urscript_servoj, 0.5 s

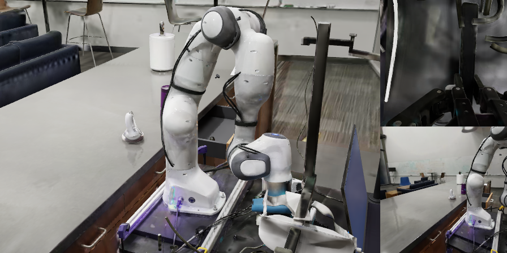R joints -158 19 -43 -160 -41 188 -73, -121 -375 18, -18 -15 -97, -11 99 -13, 18. Camera -1197 -534 865, 85 35 -39, 39 -92 0
servoj([-2.7548, 0.3355, -0.7517, -2.7959, -0.7157, 3.2726, -1.2727])
rq_move(202)

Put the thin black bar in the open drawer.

servoj([-2.7343, 0.3506, -0.7399, -2.7782, -0.6870, 3.2499, -1.2594])
rq_move(255)
